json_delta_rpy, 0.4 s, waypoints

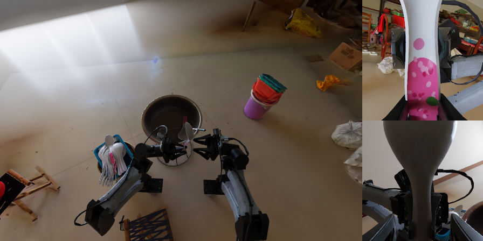R 123 -52 733, 5 98 18, 98 -1 -22, 51. L 115 2 693, 2 -99 17, -98 1 21, 25. Camera -133 8 1352, 52 2 -85, 3 -100 0

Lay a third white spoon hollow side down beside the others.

{"right": {"rotation": {"roll": 0.0, "pitch": 0.1, "yaw": 0.0}, "grip": 0.53}, "left": {"position": {"x": 1.1, "y": -0.5, "z": 0.1}, "rotation": {"roll": 0.3, "pitch": 0.4, "yaw": 0.2}, "grip": 0.00}}
